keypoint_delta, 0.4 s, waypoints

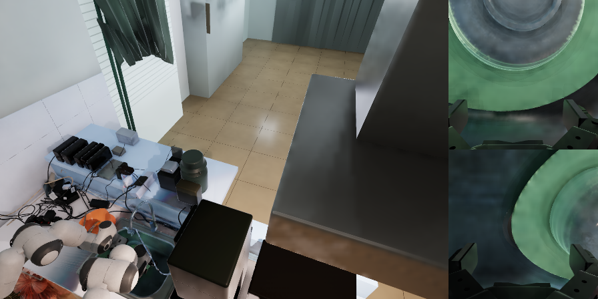R -499 1593 718, -14 96 24, -96 -19 21, 85. L -702 1612 774, -1 100 -9, -27 -9 -96, 85. Camera 1512, 0 66 75, 100 0 0

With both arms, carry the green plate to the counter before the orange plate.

R494497493493502489496498496 L493487493496502505492499507
